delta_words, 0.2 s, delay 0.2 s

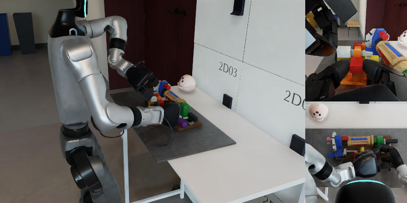R 35 434 964, -34 6 94, 94 -1 34, 17, tips -14 74 125, -15 99 124, -50 44 59. L -9 416 976, 46 87 18, 33 2 -94, 0, tips 5 81 118, 7 87 124, 46 41 54. Camera 514, 0 40 92, 100 -1 0

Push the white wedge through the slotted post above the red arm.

R up 1 away 1 tipaway 0 close 17i500500500m500500500 L right 5 down 5 away 2 cw 1m500500500
